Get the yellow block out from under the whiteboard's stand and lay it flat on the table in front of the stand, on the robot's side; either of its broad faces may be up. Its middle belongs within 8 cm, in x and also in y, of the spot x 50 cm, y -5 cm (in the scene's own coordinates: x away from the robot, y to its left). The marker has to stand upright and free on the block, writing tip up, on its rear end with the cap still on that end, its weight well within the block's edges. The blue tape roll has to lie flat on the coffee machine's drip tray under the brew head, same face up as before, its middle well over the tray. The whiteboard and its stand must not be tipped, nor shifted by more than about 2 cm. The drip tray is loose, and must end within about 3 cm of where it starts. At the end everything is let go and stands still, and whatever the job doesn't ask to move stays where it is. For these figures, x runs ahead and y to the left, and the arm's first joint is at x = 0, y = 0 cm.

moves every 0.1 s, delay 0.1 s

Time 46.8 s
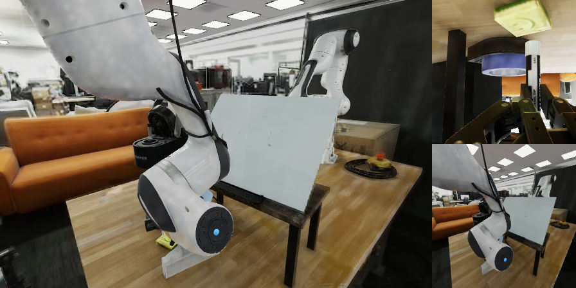C517 R460596385456548576413499450017e442461300

R507508499
R506509499
R506509499
R505509500
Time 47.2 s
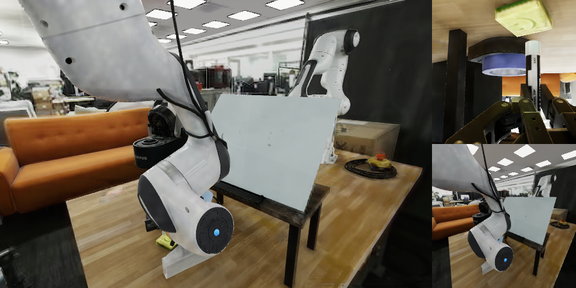C517 R460596385456548576413499450017e442461299

R505509500
R506509500
R506509500
R506508499
R506508499
R506509499
R506509499
R506508499
R505508499
R505508500
R505508500
R505509499
R506509499
R506509499
R506509499
R506509499
R506509499
R505507500
R504505501
R502503501
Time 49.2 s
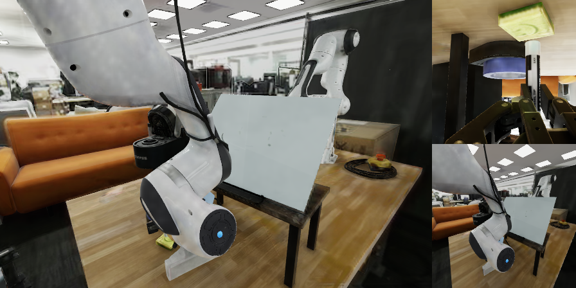C517 R461598384456548576414500449017e444463298

hold
hold
hold
hold
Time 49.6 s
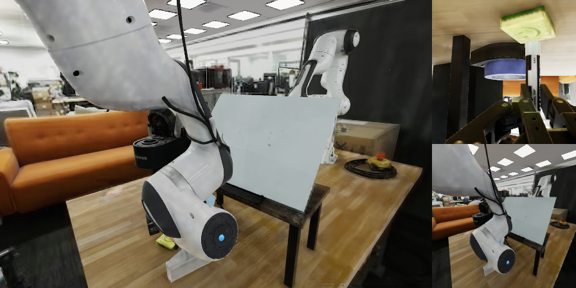C517 R461598384456548576414500449017e444464298

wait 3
R501502500
R504505501
R505508502
R505511503
R503509502e508513492
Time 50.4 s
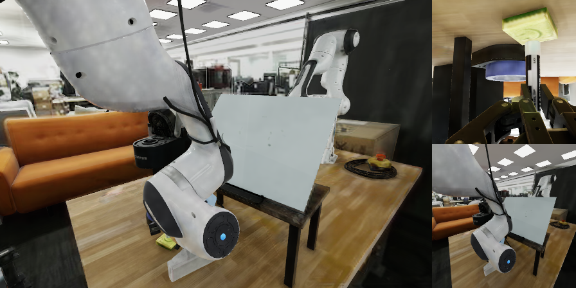C517 R462599385456548576414500449017e445465298

R502510502e508513490
R501508502
R502508501
R501509501
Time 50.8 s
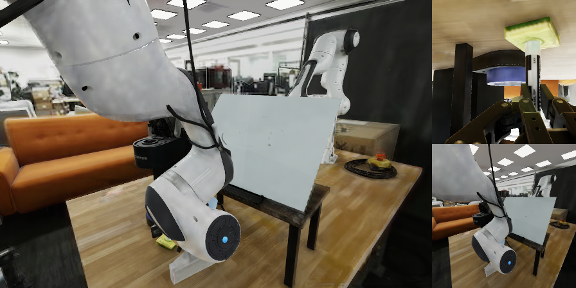C517 R463602385455549575414500449017e446468296

R501508501e506510493
R501508501e505510494
R501508501
R501508501
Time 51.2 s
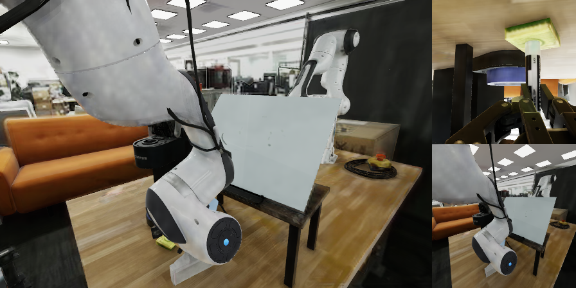C517 R463602385455548575414500449017e447469294

R500508501
R500508501
R500508501
R500508501
R500508501499500500540
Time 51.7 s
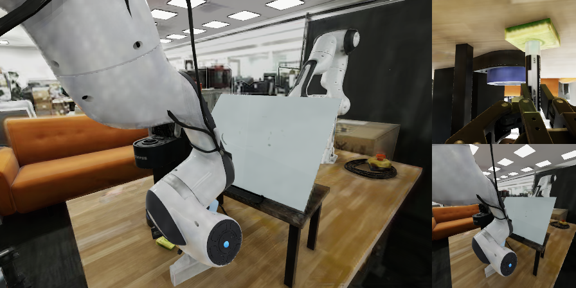C517 R463602385455547576414500449017e448469293

R500508501499500500540
R500508501499500500540
R499505502500500500540
R499502502500500500540
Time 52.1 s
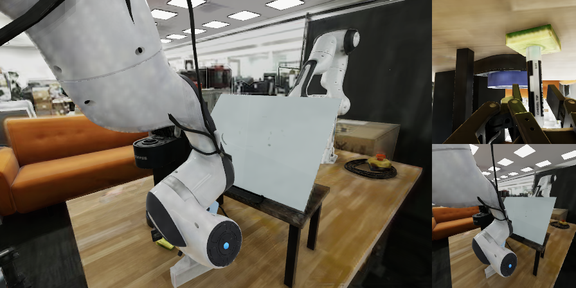C517 R463603385456548576414500449041e448470293

R499500501500500500530
R499498501500500500521
R499498501500500500511
R499498501
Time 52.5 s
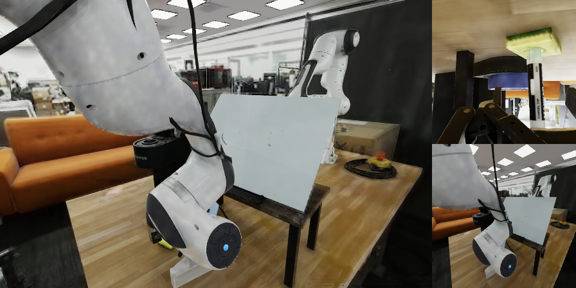C517 R463604385456548576414499450074e448471293

R499498500
R499498500
R499498500
R499498500
R499498500
R499498500
R499498500
R501496496
R504493492
R509487484
R513480476e495486481
R516470468e491479474
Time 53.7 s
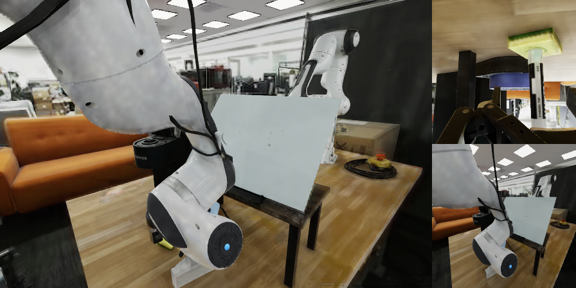C517 R464604385456548576413500450076e448471293

R517462462
R513460464
R507462468
R499473478
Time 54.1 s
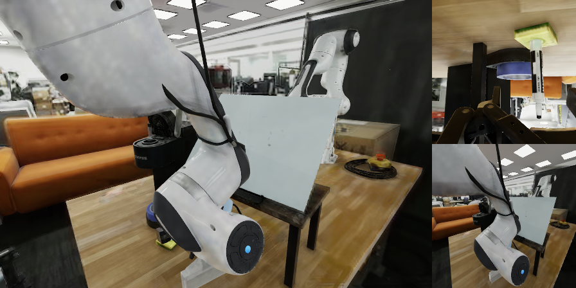C517 R472595375457548577413501451076e446466287

R493483487
R489491492500497501500
R489495494500497501500
R490496495
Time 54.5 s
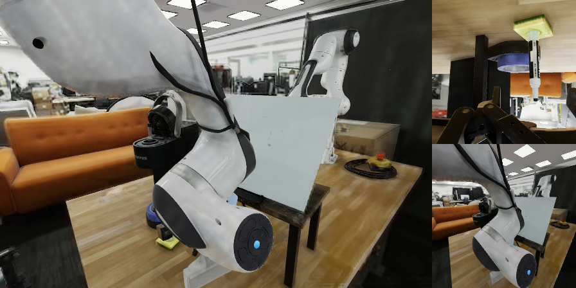C517 R474591372457548576413501451076e444462285

R492496495
R492495495
R492495495
R492495495
R493495495
R493495495
R494495496
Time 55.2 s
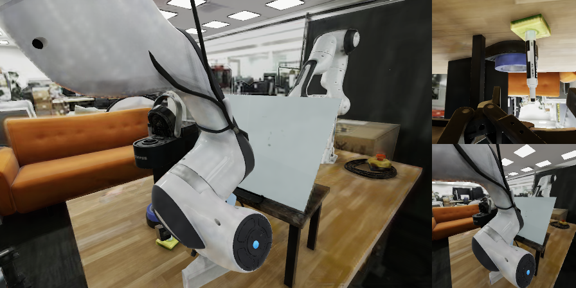C517 R473591372456548576413500450076e444462285

R495496496
R495496496
R495496496
R496496496
R496496496
R497496496
R497496496
R497497496
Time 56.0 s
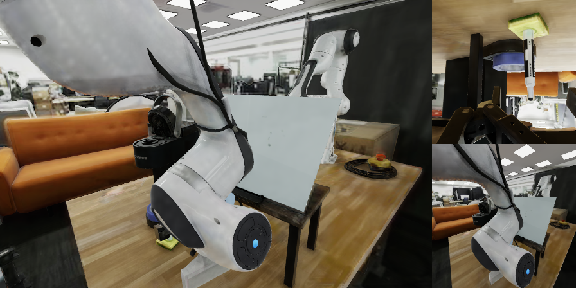C517 R472591372456548576414500450076e444461285

R498497497
R498498497
R499498498
R499498498
R499498498
R499498498
R499498498
R499499498
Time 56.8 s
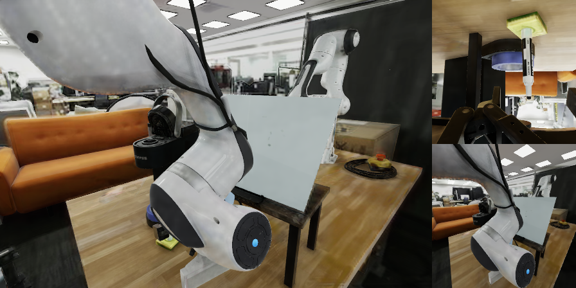C517 R471590371455548576414500449076e443461285

hold
hold
hold
hold
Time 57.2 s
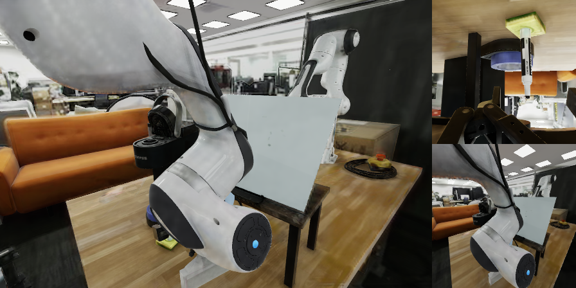C517 R471590371455548576414500449076e443461284

hold
hold
hold
hold
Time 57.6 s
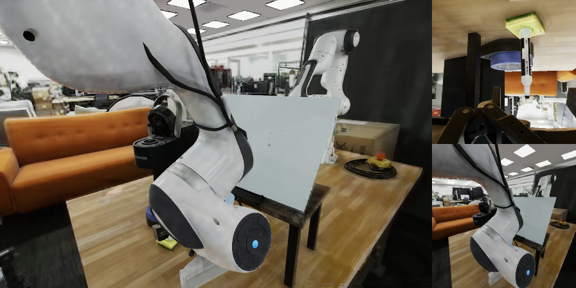C517 R471590371455548576414500449076e443461284

done
